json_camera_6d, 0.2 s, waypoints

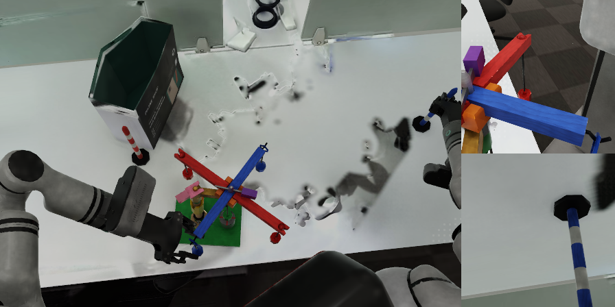R 500 -126 980, 24 -59 77, -96 -26 10, 12. L -70 164 767, 70 42 58, -25 90 -35, 34. Camera 1017, 0 -36 -93
{"right": {"position": [0.500, -0.126, 0.980], "rotation": [-0.141, 0.763, 0.631, -0.961, -0.260, 0.099], "gripper": 0.012}, "left": {"position": [-0.070, 0.164, 0.767], "rotation": [0.666, -0.106, -0.738, -0.245, 0.903, -0.352], "gripper": 0.034}}

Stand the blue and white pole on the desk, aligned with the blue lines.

{"right": {"position": [0.500, -0.126, 0.980], "rotation": [-0.143, 0.763, 0.631, -0.961, -0.260, 0.097], "gripper": 0.000}, "left": {"position": [-0.070, 0.165, 0.767], "rotation": [0.666, -0.107, -0.738, -0.245, 0.903, -0.352], "gripper": 0.035}}
